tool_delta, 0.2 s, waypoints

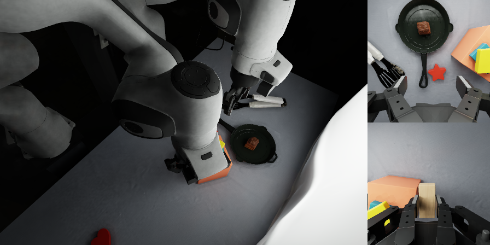R 20 554 213, 1 100 -1, -92 1 -40, 26. L 152 514 393, -1 100 0, -65 -1 -76, 77. Camera 701, 0 84 53, 100 0 0

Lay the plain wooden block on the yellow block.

R489476484500500500474 L495476496500500500501
